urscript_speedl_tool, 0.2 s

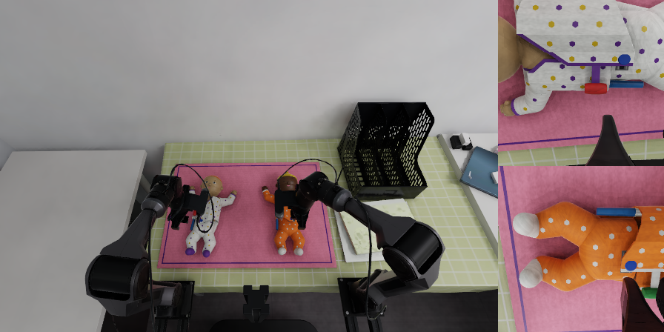R 133 814 322, -11 99 3, 3 -2 100, 19. L -231 814 323, 0 100 2, -13 2 -99, 40. Camera 934, -2 85 53, 100 2 0

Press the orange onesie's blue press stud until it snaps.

speedl(in_tool([-0.011, 0.002, 0.063, 0.00, 0.00, 0.00]), a=5) # right
rq_move(237) # right
speedl(in_tool([0.000, 0.000, 0.000, 0.00, 0.00, 0.00]), a=5) # left
rq_move(152) # left
